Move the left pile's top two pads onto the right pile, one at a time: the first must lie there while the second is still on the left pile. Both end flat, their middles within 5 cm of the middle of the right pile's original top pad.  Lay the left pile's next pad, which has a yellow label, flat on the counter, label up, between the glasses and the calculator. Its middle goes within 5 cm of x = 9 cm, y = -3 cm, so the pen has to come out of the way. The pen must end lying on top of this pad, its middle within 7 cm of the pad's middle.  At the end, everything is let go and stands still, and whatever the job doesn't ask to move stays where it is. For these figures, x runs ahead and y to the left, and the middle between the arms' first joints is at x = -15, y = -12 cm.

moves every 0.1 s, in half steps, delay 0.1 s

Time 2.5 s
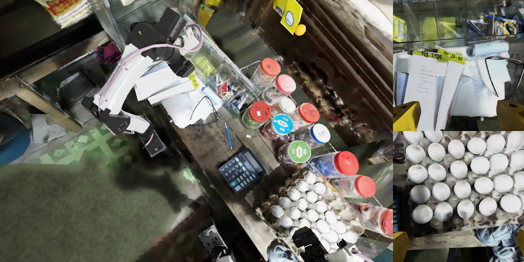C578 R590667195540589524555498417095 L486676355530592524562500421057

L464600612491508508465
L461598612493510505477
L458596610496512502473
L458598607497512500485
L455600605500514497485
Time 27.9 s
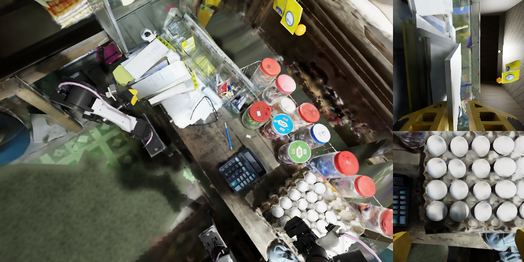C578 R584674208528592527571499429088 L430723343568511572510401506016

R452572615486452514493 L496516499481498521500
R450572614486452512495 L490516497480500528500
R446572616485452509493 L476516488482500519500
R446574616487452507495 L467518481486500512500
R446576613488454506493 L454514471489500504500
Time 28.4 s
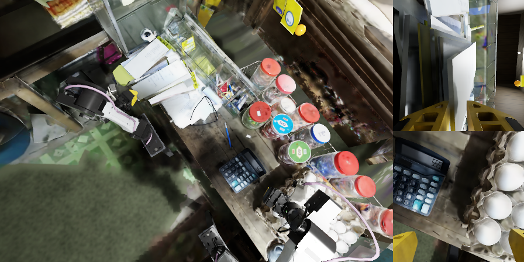C578 R572688232509597524590502457078 L427725341565526571523404515014

R444574609489456504495 L445508466492504504500
R442574607492456501494 L463486478495528509500
R439572608494456501500 L483468492496550515500
R440570611498456499500 L519450521496578527495
R437568614500458497500 L547440540494596536495
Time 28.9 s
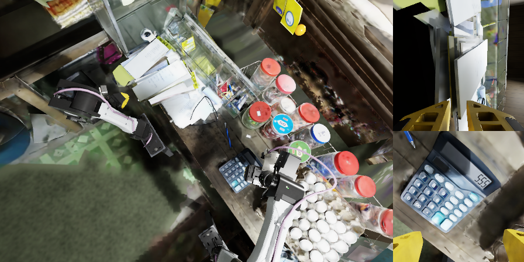C578 R558705252499599516599504485070 L418724339572536559536408512012

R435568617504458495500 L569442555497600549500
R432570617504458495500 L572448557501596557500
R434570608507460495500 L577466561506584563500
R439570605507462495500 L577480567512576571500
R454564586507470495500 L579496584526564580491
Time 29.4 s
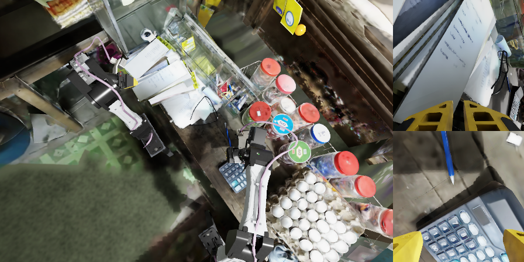C578 R544720272496599515599503512070 L435716352576565506564428471009

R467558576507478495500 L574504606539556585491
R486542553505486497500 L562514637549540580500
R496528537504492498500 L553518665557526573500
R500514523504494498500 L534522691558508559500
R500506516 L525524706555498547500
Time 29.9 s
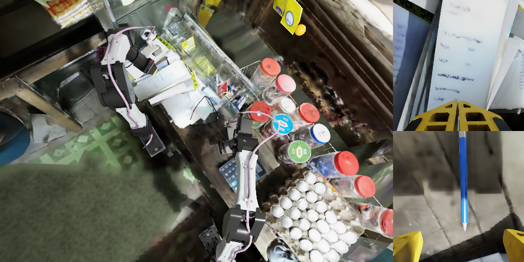C578 R540729281495598517598501520070 L452717368543590499568467434000

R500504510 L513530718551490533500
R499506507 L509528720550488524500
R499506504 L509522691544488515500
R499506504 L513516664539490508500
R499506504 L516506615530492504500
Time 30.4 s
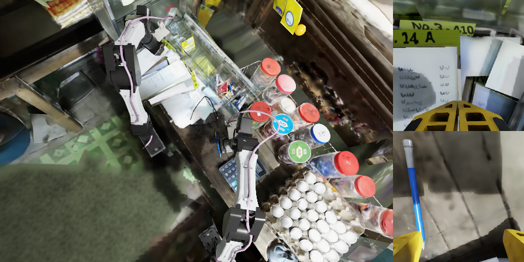C578 R540729282496598518598501521070 L454726400525595518573494431000

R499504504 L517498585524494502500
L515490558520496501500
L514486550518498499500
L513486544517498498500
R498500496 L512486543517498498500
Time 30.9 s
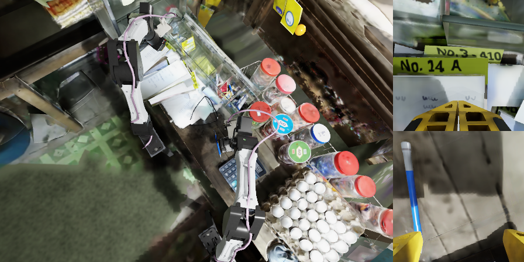C578 R540730283496598518598500522070 L454729408522595523574499432000

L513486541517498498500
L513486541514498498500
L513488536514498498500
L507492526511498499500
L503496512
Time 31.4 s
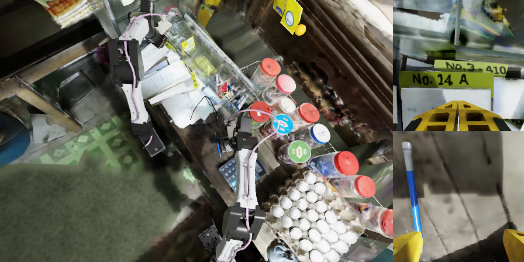C578 R540730283496598518598500522070 L456727412523593529574503433000

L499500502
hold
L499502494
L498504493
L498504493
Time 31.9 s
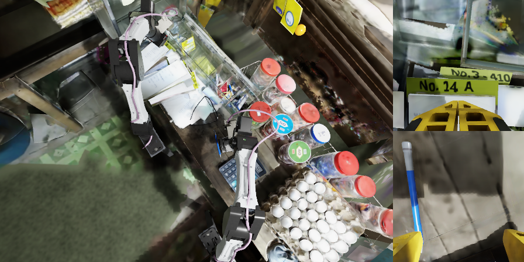C578 R540730283496598518598500522070 L456727414523592531575504434000

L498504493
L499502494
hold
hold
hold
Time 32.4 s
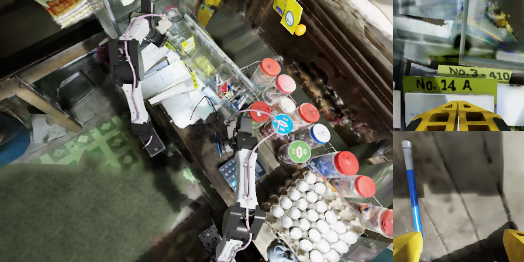C578 R540730283496598518598500522070 L456728413523593530575503434000

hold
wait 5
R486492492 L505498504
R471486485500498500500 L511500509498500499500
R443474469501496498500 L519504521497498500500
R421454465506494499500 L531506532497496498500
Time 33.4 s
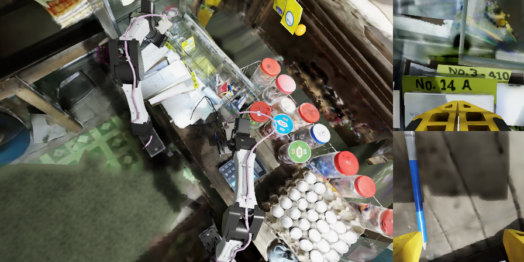C578 R536732279495599514597501524070 L457727413523593530575503434000

R428460478508496499500 L534512537
R447474499510500500500 L529522531496496499500
R478498515508504499500 L518524519494496501500
R495514519506506499500 L510518516
R505510519506506499500 L505512509
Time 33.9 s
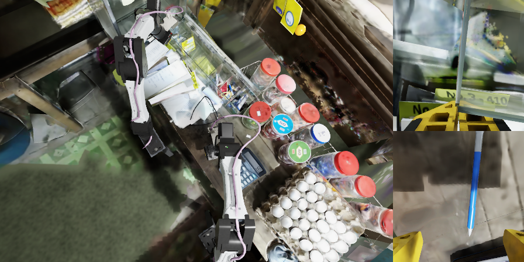C578 R524727276495599515596501529070 L461729418523593529575502434000

R508508516504506501500 L504508511
R507510513 L505508509
R507510511 L507508511
R504510511 L507508511
R505510509 L505506509
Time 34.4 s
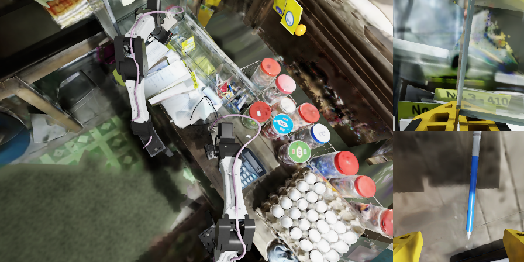C578 R524727277495598517596500528070 L461730418522593528576502435000

R504510508 L505504509
R505510507 L507500508
R503508505 L508498509
R503504502 L507498508
R503498502 L507498508
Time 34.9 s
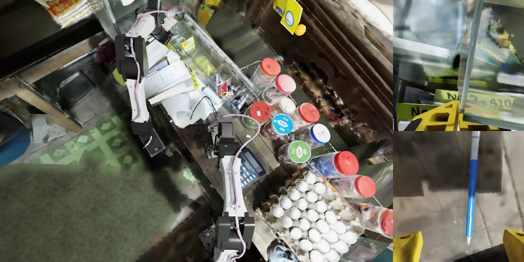C578 R524729277495598517596501527070 L461730418521594528576502435000

R503494502 L506498505
R503494502 L506498505
R500494503 L506498505
R500494503 L505498504
R499494502 L503498502
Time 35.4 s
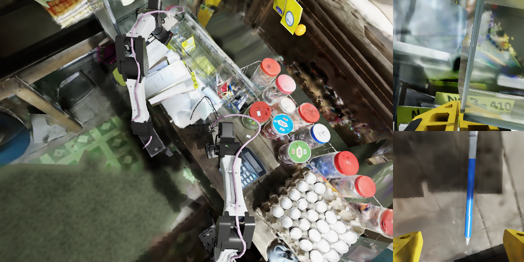C578 R525729277495598517596501527070 L461730419522593529576502435000

R499494502
R499496502
R499496502
hold
hold
hold
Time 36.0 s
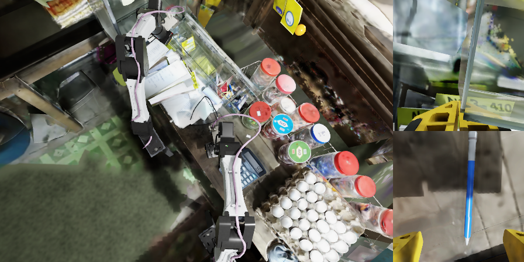C578 R525729278495598517596500527070 L462730419522593529576502435000

R501506506500502500491 L498506499
R503514512500504500491 L497512498
R507528521498508499482 L497520495
R509546527498510499487 L495526493
R508558522498508499486 L493526489
R509560515498508499493 L492520488
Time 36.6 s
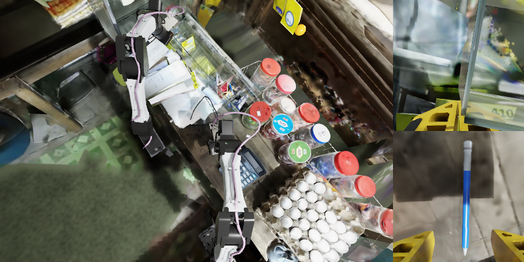C578 R525733281496598517597500524046 L462731420523592531576503435000

R507548508500506500493 L492518488
R506544502 L490516487
R504538495 L490516487
R503534493 L490516487
R503528490 L490514487494500501500
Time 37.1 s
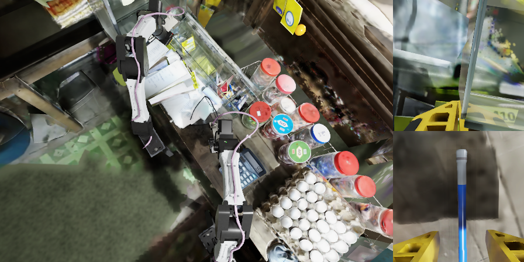C578 R525736284496598520598499522040 L462732420524592531576503435000

R503526490 L490512487493500502500
R504526488494502501500 L490508487493500502500
R503526487493502499500 L492506488495500503500
R503524490494500501500 L493506489
R501516493 L495504491
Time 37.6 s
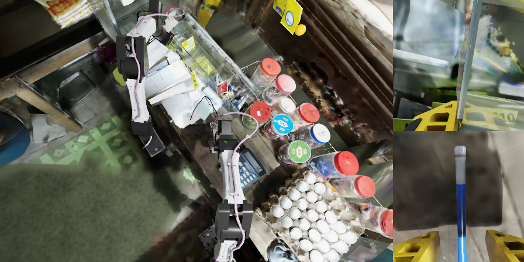C578 R526738283496598519598500522040 L463733419524592531576502435000

R501506496 L495504491
L497502495
R499496502 L495502496
R499496502 L495502496
L495502496
L495502496
L497502498
L497500498
L497502498
L497500498
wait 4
R500498500500500500485 L495504493
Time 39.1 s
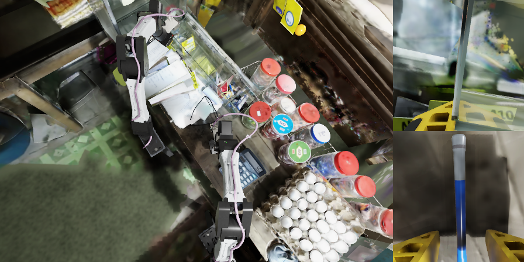C578 R526740282496598517598500521040 L463733419524593529575501434000

R500498500500500500485 L490506490
R500500500500500500474 L479508475
R500502500500500500481 L466508463
R500500500500500500491 L453508450
L445508444494498501500
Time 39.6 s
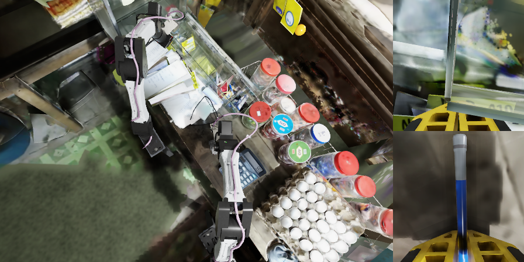C578 R526740282496598517598500521007 L461733416524591533574504433000

R500482500 L441510440492496501500
R500464500 L443508439493498499500
R506434492500506500500 L447486442492498501500
R513406487501514498500 L452462448493498502500
R536400455503538500500 L462446452493498502500
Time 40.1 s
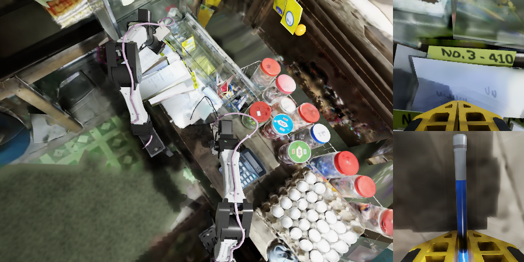C578 R526738281496599515598501521007 L452733407524592531575503434000

R557400425504560498500 L474430459496500502500
R575416396503580500500 L479418427495506506514
R584436382500592500500 L477408394494508511507
R584450382500598500500 L462414365490508510506
R584454382498600499500 L446426352484506508500
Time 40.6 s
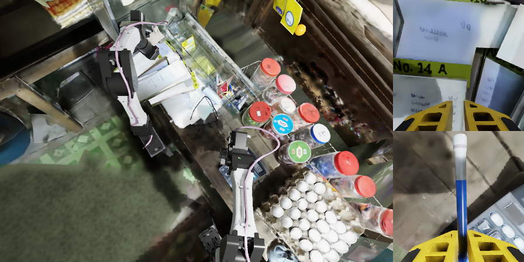C578 R540721263504598517597500477007 L445722387517597519574500433006

R566462407498582499500 L423448359474498494508
R549468429501564498500 L408464365467490481507
R524482460498540499500 L397478382461474456511
R510494475498524499500 L397484395463462434508
R503496487498514499500 L411494426471448415511
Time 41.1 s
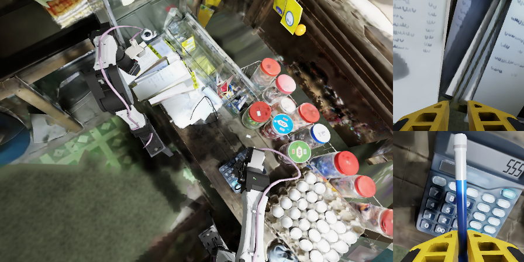C578 R549716252511598515583499444007 L422717360527596498583476449020

R503496490498508499500 L421502458480438407507
R502494491500506497500 L443506488495430407509
R502494491 L457504509507422411506
R503494493 L470502522518414417500
R501494496 L471500530522406421500
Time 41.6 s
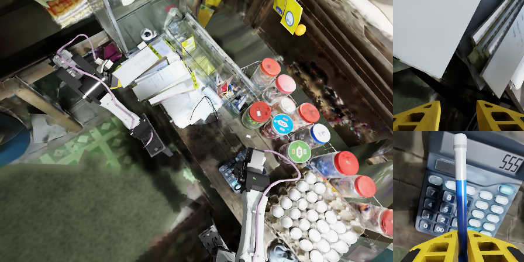C578 R549716251512598514581499441007 L405725350572569511570428495032

R500496497 L472502532527400424500
L475504528527394424500
L472508532528394433500
L461512536529394441500
L462510541526420462500
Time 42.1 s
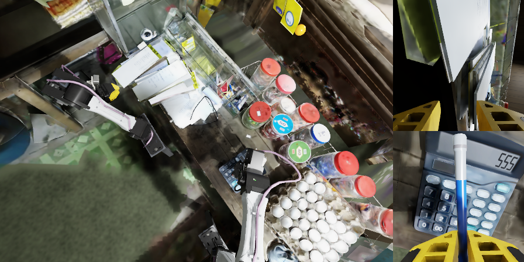C578 R549715250512598514580498440007 L405730349573530562524405518032

L463508543521444481500
L464500538517466495500
L469494529511476499500
L475492521510484497500
L481492518508486499500
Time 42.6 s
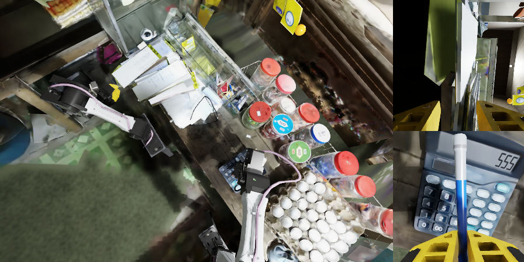C578 R549715250512598514580498440007 L402732352561521576513402517032

L483492515507488498500
L483492515507490498500
L487492513507492498500
L490494510504494498500
L492496507
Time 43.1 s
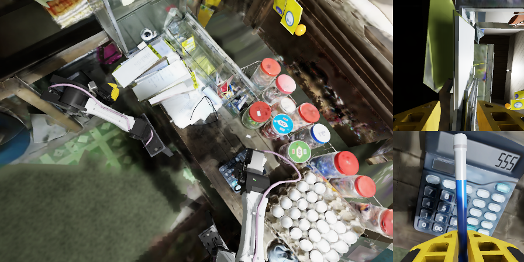C578 R549715250512598514580498440007 L401732353557518580511402515032

L495496503
hold
hold
hold
hold
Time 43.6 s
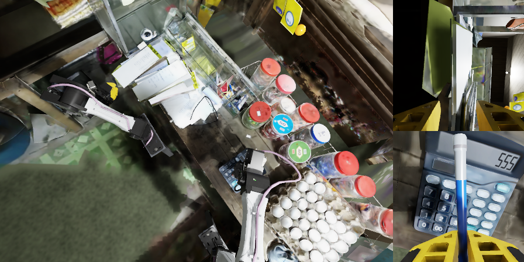C578 R549715250512598514580498440007 L400731354556518581511402514032

L498508509
L495516519500504500500
L501520537500512500500
L511524550500516500500
L521516547500518500500
L524508540500516500500
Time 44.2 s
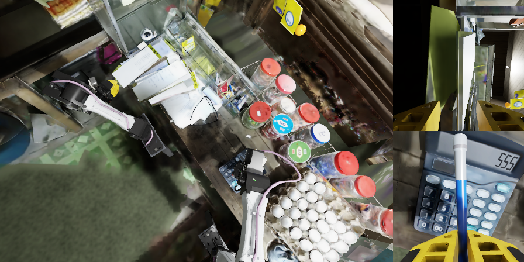C578 R549715250512598514580498440007 L402734361564518575512402513032

L513506523500508500490
L504504511500502500490
L499504502500498500472
L497506500500498500477
L497504500500498500492
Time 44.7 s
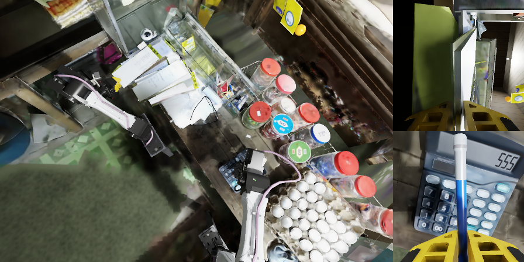C578 R549715250512598514580498440007 L404734364567518572512402513008

L497506500502500501493
L498506499502500501493
L498506499502500501493
L498488499
L498470499
L507422495
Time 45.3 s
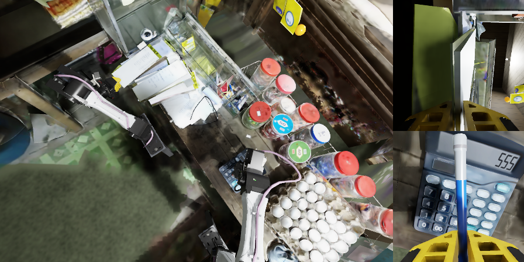C578 R549715250512598514580498440007 L404734364567517572511402513008

L512374492
L516360490
L521372486
L521422486495500493495
L517456488493500489495
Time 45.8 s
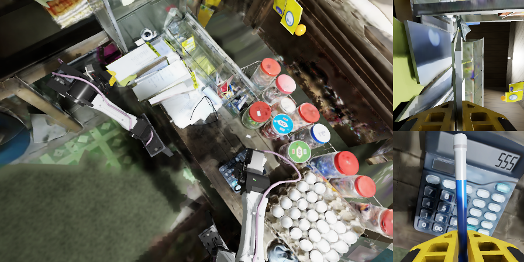C578 R549715250512598514580498440007 L404716364566518573516402511006

L513474490493500492495
L512478492497500495495
L512478492
L512478492
L508480493
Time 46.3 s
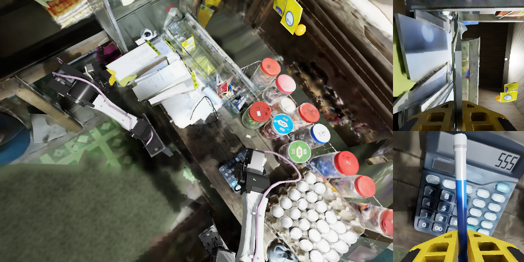C578 R549715250512598514580498440007 L406714363566518573512402513006

L505486497
L502494497
hold
hold
hold
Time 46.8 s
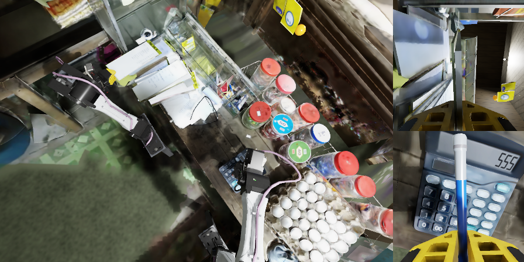C578 R549715250512598514580498440007 L406712362566518573512402513006

hold
L509484495504502508495
L519468489508502516495
L542428477515502535495
L559398471523504552495
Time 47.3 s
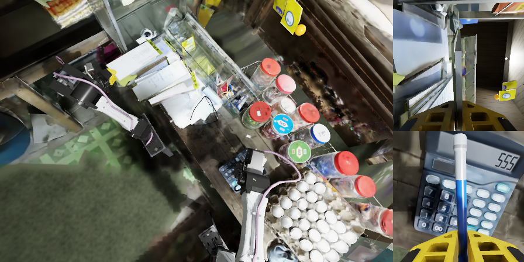C578 R549715250512598514580498440007 L409707361566519573518402510006

L581382460529506567495
L595380455533506575495
L607398452534510576495
L614408453534514579495
L613410457539526580495
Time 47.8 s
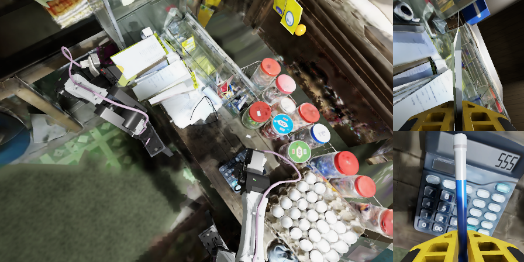C578 R549715250512598514580498440007 L430681350554534577566426486006

L614406460542534582495
L602392472542548582495
L593380480544558586495
L578386496537566586495
L567400505533570590495
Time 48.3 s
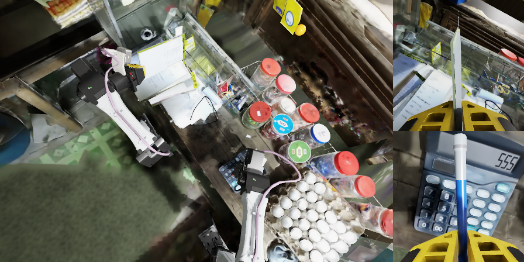C578 R549715250512598514580498440007 L457659339561545566578479442006

L551432513529564592495
L535462523529556592495
L524496514533548593495
L520508503542546592495
L514512488551544584495
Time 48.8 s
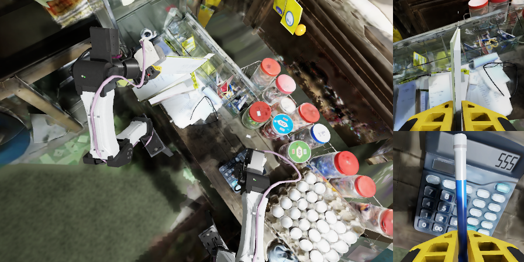C578 R549715250512598514580498440007 L471652332558571539533523409006

L511508486557544573495
L515506481563548558495
L523502477566554545495
L535502469565558531495
L546502462561562520495
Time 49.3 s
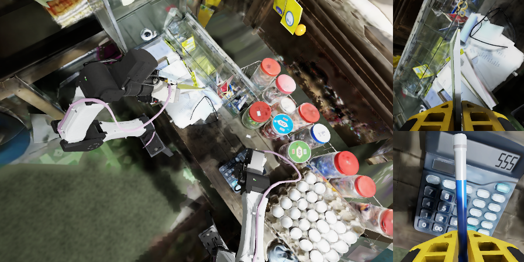C578 R549715250512598514580498440007 L475659317546582535468552421006

L554502448556566507495
L558502434551570497495
L552502419547574486495
L546504407543576481495
L535512405544576474495
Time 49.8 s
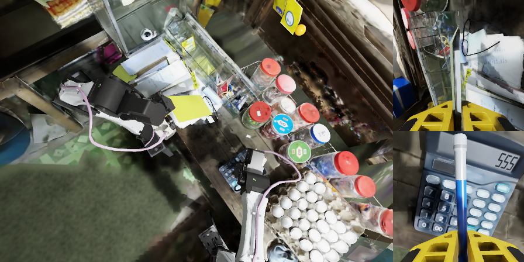C578 R549715250512598514580498440007 L480665301556578528428562470005

L527516409543574468495
L523524426554570461495
L523528436563566456495
L532528447576558456496
L537524453588552457495
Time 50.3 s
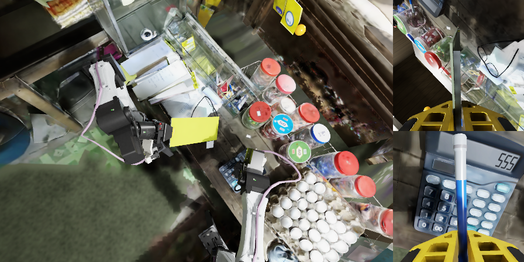C578 R549715250512598514580498440007 L480678283575564514438562549005

L542520454599544466495
L543520442608544474495
L541522433611542483495
L536526432611540489495
L534532435614538499495
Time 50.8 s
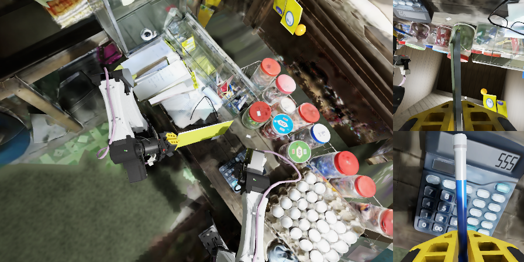C578 R549715250512598514580498440007 L485688277584544533460508591006

L533540437616538506495
L530548440616536516495
L528550446615534520495
L527560453617530527495
L526568462620528529495
